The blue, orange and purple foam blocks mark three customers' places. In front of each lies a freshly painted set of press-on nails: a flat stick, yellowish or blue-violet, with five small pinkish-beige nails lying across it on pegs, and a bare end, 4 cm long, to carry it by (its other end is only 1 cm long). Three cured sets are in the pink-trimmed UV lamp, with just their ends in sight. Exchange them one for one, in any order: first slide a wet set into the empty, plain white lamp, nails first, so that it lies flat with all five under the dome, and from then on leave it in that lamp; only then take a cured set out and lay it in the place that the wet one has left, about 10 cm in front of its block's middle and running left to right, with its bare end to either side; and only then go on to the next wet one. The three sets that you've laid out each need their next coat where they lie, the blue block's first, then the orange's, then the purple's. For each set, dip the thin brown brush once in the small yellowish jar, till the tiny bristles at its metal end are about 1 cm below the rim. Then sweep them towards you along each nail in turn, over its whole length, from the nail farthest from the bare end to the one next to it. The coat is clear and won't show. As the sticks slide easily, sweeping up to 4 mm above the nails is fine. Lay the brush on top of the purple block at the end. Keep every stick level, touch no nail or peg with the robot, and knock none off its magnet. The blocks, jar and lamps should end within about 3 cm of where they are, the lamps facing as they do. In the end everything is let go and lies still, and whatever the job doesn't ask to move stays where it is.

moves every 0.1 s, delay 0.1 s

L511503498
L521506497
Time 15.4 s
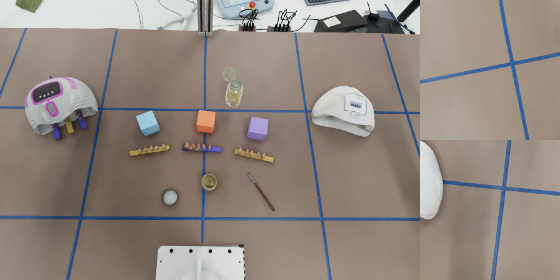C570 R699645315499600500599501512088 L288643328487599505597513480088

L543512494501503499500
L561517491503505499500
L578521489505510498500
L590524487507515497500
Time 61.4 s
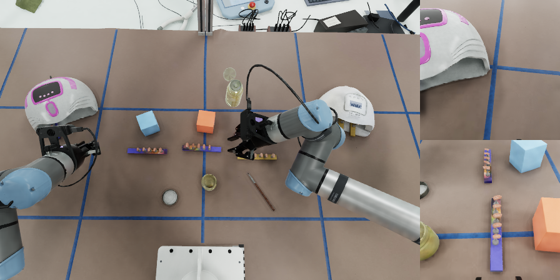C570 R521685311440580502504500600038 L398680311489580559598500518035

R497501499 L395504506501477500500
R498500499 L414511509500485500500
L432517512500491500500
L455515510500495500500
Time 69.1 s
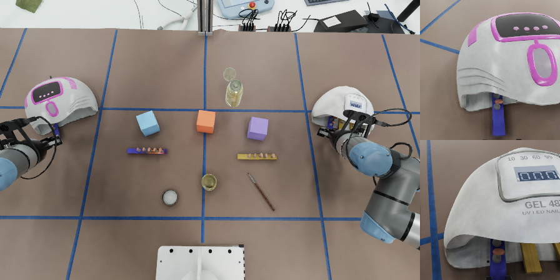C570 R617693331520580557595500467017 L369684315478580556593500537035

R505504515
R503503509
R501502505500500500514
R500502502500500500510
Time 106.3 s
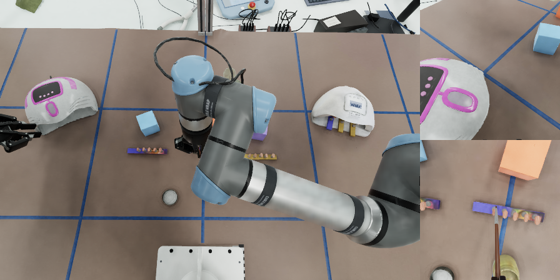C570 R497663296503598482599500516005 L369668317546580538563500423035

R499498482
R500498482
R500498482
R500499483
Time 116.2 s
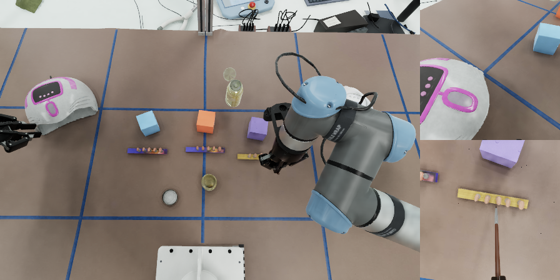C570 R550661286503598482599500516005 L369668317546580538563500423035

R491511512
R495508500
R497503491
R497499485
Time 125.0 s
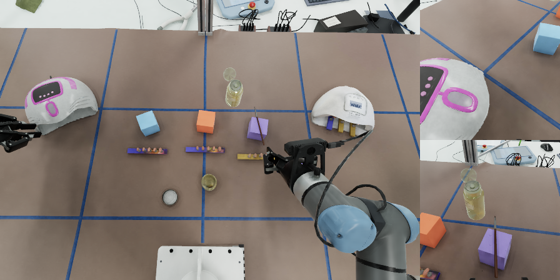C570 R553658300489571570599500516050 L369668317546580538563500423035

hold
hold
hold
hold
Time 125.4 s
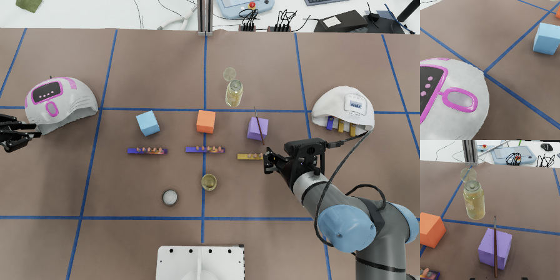C570 R553658300489571570599500516050 L369668317546580538563500423035

hold
hold
hold
hold
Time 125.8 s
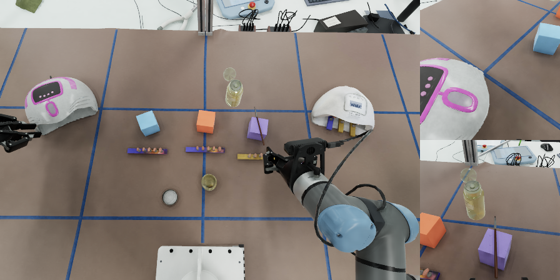C570 R553658300489571570599500516050 L369668317546580538563500423035

done
